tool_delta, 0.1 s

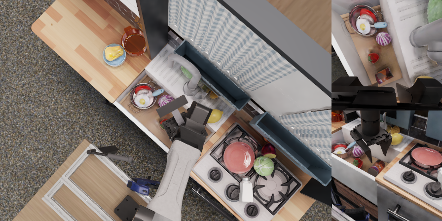R 77 882 -16, -1 98 20, 88 -9 47, 57. Camera 879, 0 100 8, 100 0 0

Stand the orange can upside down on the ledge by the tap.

R500494502496514525499
